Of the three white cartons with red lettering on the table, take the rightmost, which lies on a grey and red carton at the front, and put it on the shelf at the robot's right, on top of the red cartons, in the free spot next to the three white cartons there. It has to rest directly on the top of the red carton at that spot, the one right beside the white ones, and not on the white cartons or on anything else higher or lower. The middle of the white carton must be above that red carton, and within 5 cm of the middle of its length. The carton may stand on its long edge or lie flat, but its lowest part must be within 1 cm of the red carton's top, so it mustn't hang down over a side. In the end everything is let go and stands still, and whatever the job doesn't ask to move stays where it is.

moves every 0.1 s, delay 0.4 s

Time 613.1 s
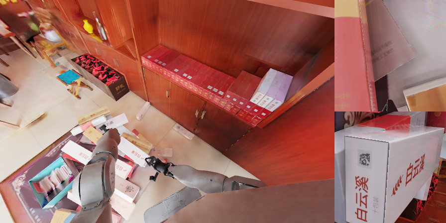C555 R463739308418544538461410519089e585650248 L388734355465589529564500577000e447616265 E474555

R502510501 L498518502
R501512501501500502500 L499515503
R499514501501500504500 L500516503
R497515501502501505500 L501518502
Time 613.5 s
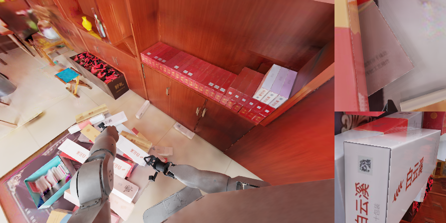C555 R463733308417541539463409517089e588649247 L387733356465589530564500577000e446614266 E474555

R497517501502500504500 L502519501
R494516500501500504500 L508513493
R494515500501500504500 L514507487
R495509500 L517498483e521578422
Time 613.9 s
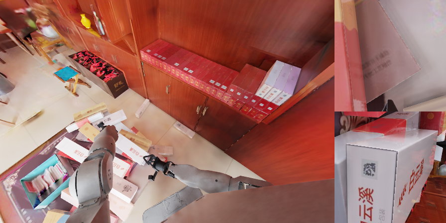C555 R462730309415535540468406515089e589649247 L386732356465589529564500577000e445611269 E474555

R497503500 L521493482e527602396
L525500471e531614382
L528508451e531606383
L524505446e528593391
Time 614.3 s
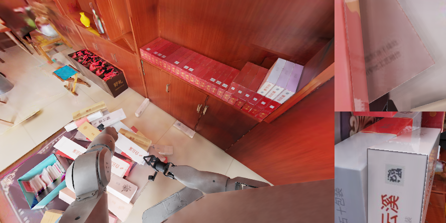C555 R461732309415531541472405514089e586650247 L387730358465589530563499577000e446612268 E474555

L520497455e524574406
L522496457e522561418
L522498461e520548431
L521501465e516537444
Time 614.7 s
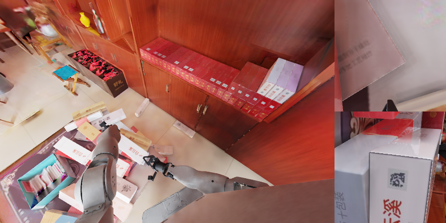C555 R461732309414531541472405514089e585650247 L390732356465589530563499577000e449623259 E474555

L518504471e513526458
L513507478e508515473
L509508485
L507508490
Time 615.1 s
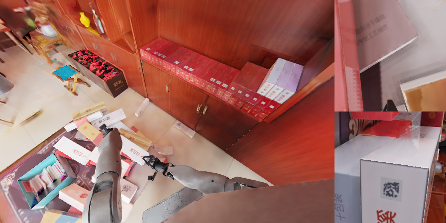C555 R460732309414531541472405514089e585650247 L395729347464588530563499577000e453636242 E474555

L505508493
L504508494
L504508494
L504507495
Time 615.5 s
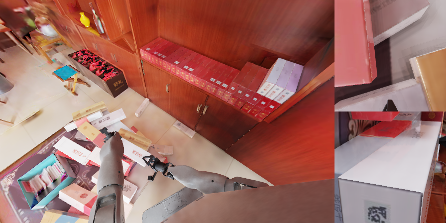C555 R460732309414531541472405514089e585650247 L397729344464588531563499577000e455640235 E474555

L504507495
L504507495
L503507495
L503506496
L506506494
L509506493
L510507492
L510508492
L511508493
L513508493
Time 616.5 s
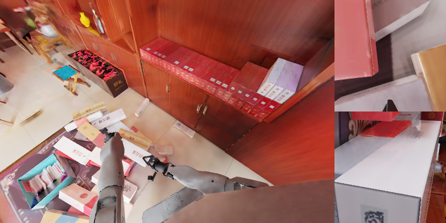C555 R460732309414531541472405514089e585650247 L398729343464588530563499577000e456641233 E474555

L513508493
L511508495
L508508496
L508508497
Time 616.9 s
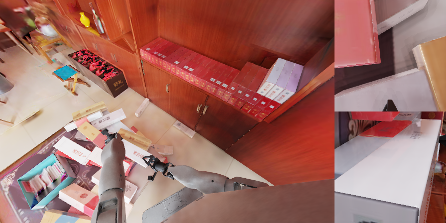C555 R460732309414531541472405514089e585650247 L399729341463588530563500577000e457642231 E474555

L507508497
L507507497
L507507497
L507507497
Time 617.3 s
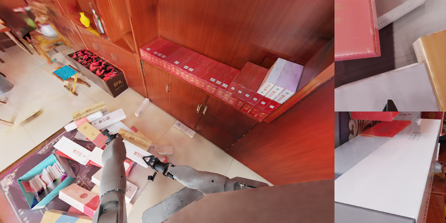C555 R460732309414531541472405514089e585650247 L400729341463588530563500577000e458643230 E474555

L507507497
R497501499500500500460 L502493499
R494501498500500500460 L498479500500501499500
R494501498500500501460 L495477503
R494498499501500501460 L492471500504503502500
R495501499500500500460 L489463495505506504500
R496502499500500499460 L488468493504505505500
R497492499502500504460 L490472485504506505500
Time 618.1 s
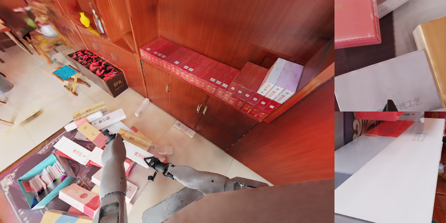C555 R460732309414530541473405513052e585650247 L402726339467590529565500576000e458644227 E474555

R497483499503500507490 L495466482506509505500
R500465498505500513490 L496460478507511505500e475506445
R503450498507500516460 L490460474506511506500e467501445
R514445503505503517460 L488458474507511507500e463497446
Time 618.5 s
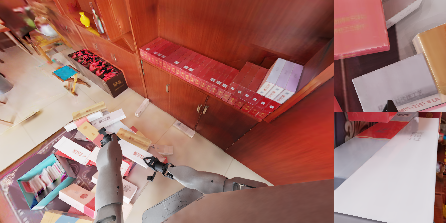C555 R459729309413526541476404512049e586650246 L400714334466587536572499570000e455647213 E474555

R520441510503505517460 L488455475507511508500
R522451514499506512460 L491472485504506505500
R521460516498506509460 L494488497502502502500
R521467514496506507490 L499495506e485496499
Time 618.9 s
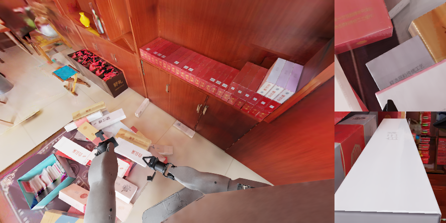C555 R461715307410510543492400506042e591649245 L401702326468583546581499559000e448648198 E474555

R514477508498504506490 L499493508e482495500
R514476507498504506490 L492491507503500502500
R517472512497505506490 L486488505503498504500
R521465515496506508490 L493490506502499502500
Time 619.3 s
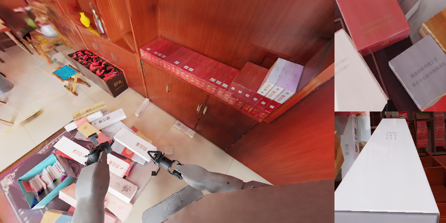C555 R470700314414501551504401510041e601647241 L401697320470581550584499554000e441646187 E474555

R516475512498504505490 L496492507e484495501
R516477510498504505490 L496493507e480494500
R518473511497505506490 L492490507503500502500
R521465513496506508490 L486488506503499503500
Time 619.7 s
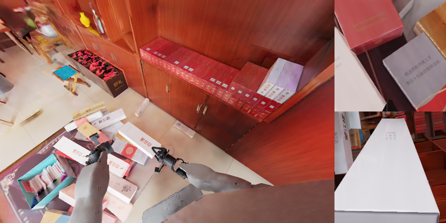C555 R477691318417499556512402516041e607645238 L400697320469581550584499554000e437645187 E474555

R515476509498504505490 L493491507503500502500
R516477511498504505490 L496492507e486495502
R518473513497506506490 L496492507e484494502
R522465515497507508490 L493490506
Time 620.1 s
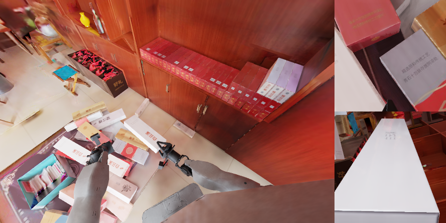C555 R486682323422498562519404522041e613643236 L400697320469581550584499554000e433643186 E474555

R516474510499504506490 L489488507502499502500
R516477509498504506490 L493491508
R519475513497506507490 L495491508503499501500
R523467516497507509490 L496491507503499501500e488496502
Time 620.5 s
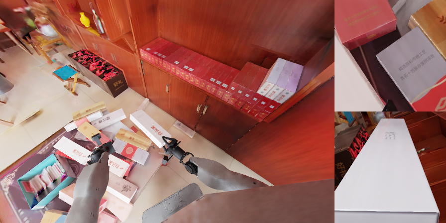C555 R492675327426498567526407525041e618641233 L401698320470581550585499553000e431642186 E474555

R516475510499505506490 L497493507e486495502
R516476510499505506490 L494492506
R520475512498507508490 L490489507503499503500
R525470515498508510490 L494490508502500502500
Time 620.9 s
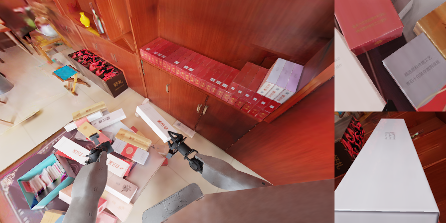C555 R500667332432497573535411529041e621639230 L401697320470581550584498554000e429641186 E474555

R517476511500506507490 L495491507
R515477509499505507490 L495491507
R520474513498507509490 L495492507503499501500e490496502
R525469516498509511490 L496492507e489496502
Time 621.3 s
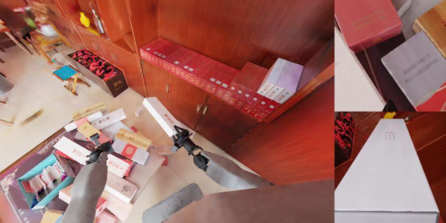C555 R509660337438495579544415529041e624637227 L401697320470581550585499553000e427640186 E474555

R517477511500507507490 L493491507
R515477509499506508490 L492490507502500502500
R521475512498508510490 L494490507502500502500
R527470516499510511490 L495491507503500502500
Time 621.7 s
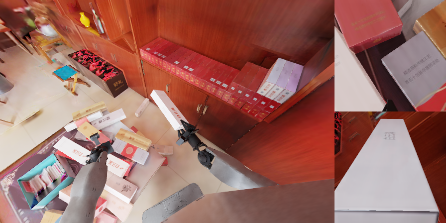C555 R517652342446494584554421529041e625636224 L402698320471581550585498553000e426640186 E474555

R516478510501506507490 L495492507503499502500
R514480508500505507490 L495492506
R521478512498508509490 L497492507e493498503
R527471516499510511490 L497493507e492497503
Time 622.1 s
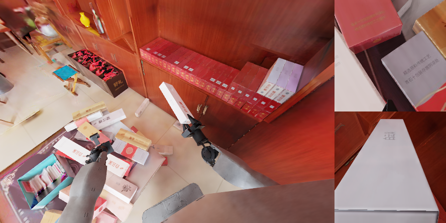C555 R527644348457492590566429525040e624636220 L400697320469581550585499553000e424639186 E474555

R527470516500510511490 L495492507
R525471515499509511490 L494491507
R526473514499510511490 L494490508
R527474514500510511490 L495491507
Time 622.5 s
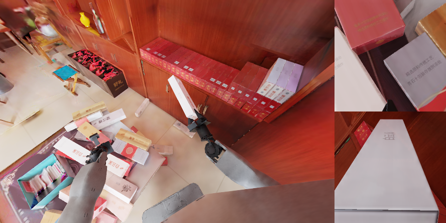C555 R534639352466492594574436522040e622637217 L401698320469581550585499553000e424639186 E474555

R528475515500510511490 L496494506
R528475515500510510490 L497496504
R529475515501511510490 L498495504
R529476515502511510490 L498495505
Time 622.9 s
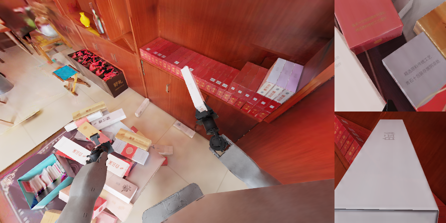C555 R546630358481492598585449513040e616639215 L400697321469581550584499554000e423638186 E474555

R529479515502511510490 L497496504
R530481514502511509490 L498496504
R531482514502512509490 L498495504
R530484514503511509490 L498496504e494498502
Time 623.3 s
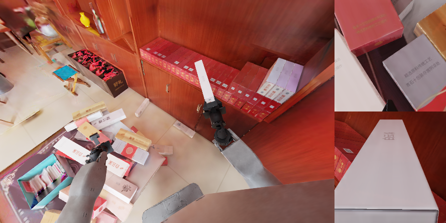C555 R556625363494493600591459502040e610641214 L400697321469580550584499554000e423638186 E474555

R531486514504511509490 L497496504e493497502
R533489514504512508490 L496495504
R532490513504512508490 L496494505
R531492512504512508490 L497495505
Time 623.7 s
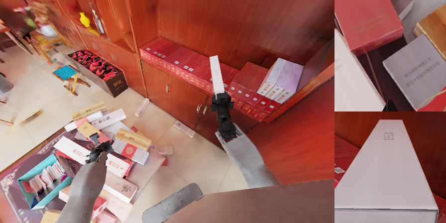C555 R569621369511494599595470488040e602644216 L400697321468580550584499554000e422638186 E474555

R532494512504512507490 L498495505
R533495512504512506490 L498495505
R532495512505512507490 L498496504
R532494513506512507490 L498496504
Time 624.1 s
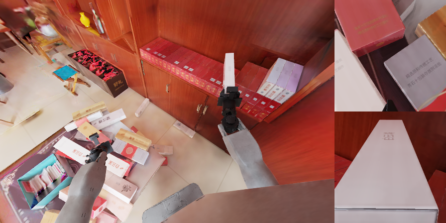C555 R582619374527493596594480472040e594647219 L400696321468580550584500554000e421637186 E474555

R530494512505511506490 L498496504
R517495508504507504490 L498496504
R513494506504505503490 L498496504
R514495505504506503490 L498496504
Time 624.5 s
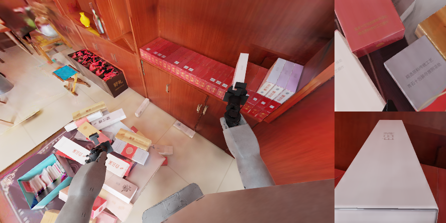C555 R596620378544494590589489456040e587649224 L400696321468580550584500554000e421637186 E474555

R516495505503506503490 L499498503
R512494505503505502490
R509493504503503501490
R508495503503503501490
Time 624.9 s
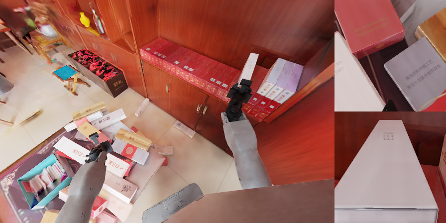C555 R603621381552494585585494448040e582651230 L399696321468580551584499554000e421637186 E474555

R508495502503503501490
R507495503503503502490
R507494503503503502490
R506493502503503501490
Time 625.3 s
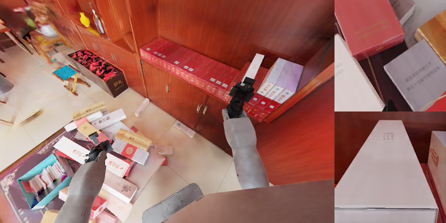C555 R607621382556495582582497443040e580651233 L399695322468580551584499554000e421637186 E474555

R503493501503502500490
R501494501
R501494500
R500494500
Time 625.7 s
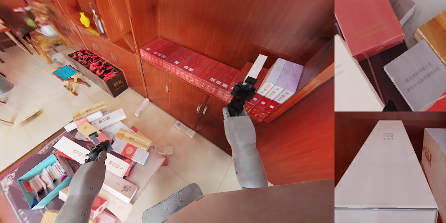C555 R610621383560496580580499440040e578651235 L399695322468580551584499554000e421637186 E474555

R500494500
R501494500
R501493500
R500493499
R500494499
R501493500
R501493500
R500493500
R500493500
R501493499
R501493500
R500493500
R500493500
R501493499
R500493500
R501493500
R500493500
R500493500
R501493500
R500493499
R500493499
R513495506
R526497511503501499490
R535497515503502499490
R532494515503502498490
R519493511503501499490
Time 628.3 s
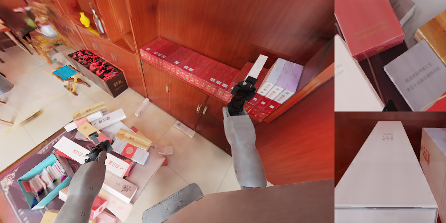C555 R613622385560496580580500440040e580651237 L399695322468580551584499554000e421637186 E474555

R512499507503500499490
R510503504503500499490
R510507504
R511504503
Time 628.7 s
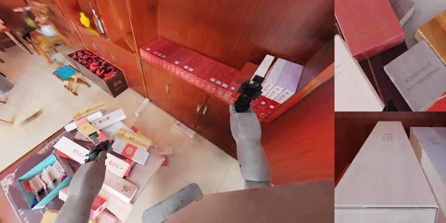C555 R624623389562495578578499438040e583651240 L399695322468580551584499554000e421637186 E474555

R506501502503501499490
R502500501
R500500501
R499501500
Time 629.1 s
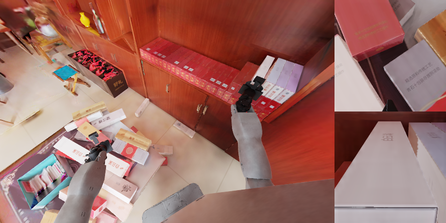C555 R627627390562495578578500438040e584651241 L399695322468580551584499554000e421637186 E474555

R499503500
R499504500
R500503500
hold
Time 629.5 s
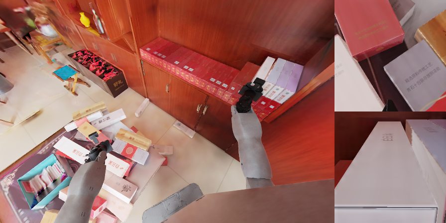C555 R628629390562494578578501437040e584651241 L399695322468580551584499554000e421637186 E474555

hold
hold
hold
hold
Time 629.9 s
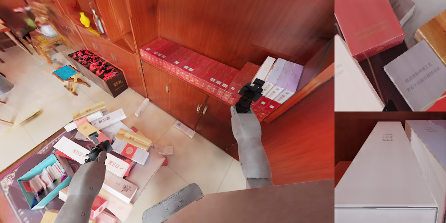C555 R628629390563493578578501437040e584651241 L399695322468580551584499554000e421637186 E474555

hold
R500501500500500500514
R500501500500500500512
R499501500500500500511
R499503500
R500503500
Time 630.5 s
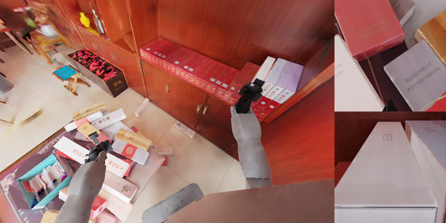C555 R628629390563492578578501437040e584651241 L399695322468580551584499554000e421637186 E474555

R500503500
R500503500
R492501490
R485499481
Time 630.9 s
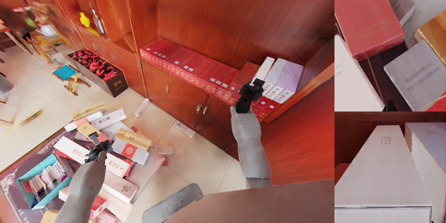C555 R628629390563492578578501437051e584651241 L399695322468580551584499554000e421637186 E474555

R479498475
R480503473
R489503483
R488499489
R486495492
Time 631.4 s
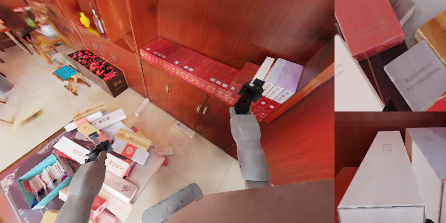C555 R623626385562490578578502438051e582651237 L399695322468580551584499554000e421637186 E474555

R485492492
R489498495
R487495496
R480489496e495501499
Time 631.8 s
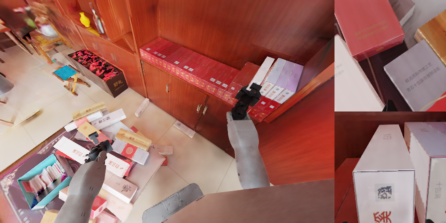C555 R618626380563491577578501437051e579651231 L399695322468580551584499554000e421637186 E474555

R484491497
R493498500
R503502499
R502502500
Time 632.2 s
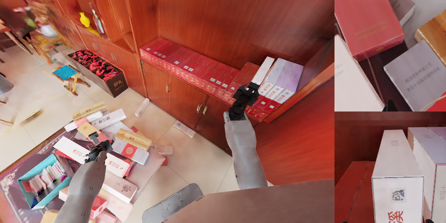C555 R612623378563492577578501437051e577651230 L399695322468580551584499554000e421637186 E474555

R501502500
R501502500
R501502500
R501502500
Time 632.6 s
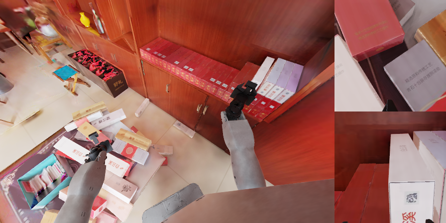C555 R609621378562492578578502438051e576651230 L399695322468580551584499554000e421637186 E474555

hold
hold
hold
hold
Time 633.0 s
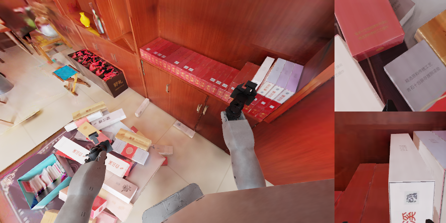C555 R609621378562492578578501438051e576651230 L399695322468580551584499554000e421637186 E474555

hold
hold
hold
hold
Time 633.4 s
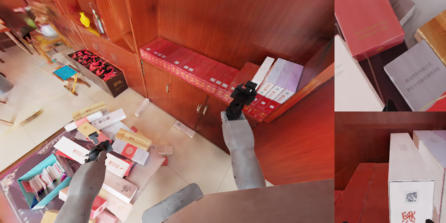C555 R609622378562492578578501438051e576651230 L399695322468580551584499554000e421637186 E474555

hold
hold
hold
hold
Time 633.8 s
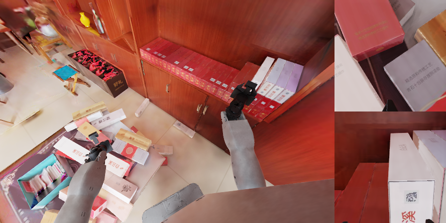C555 R609622378562492578578501438051e576651230 L399695322468580551584499554000e421637186 E474555

done
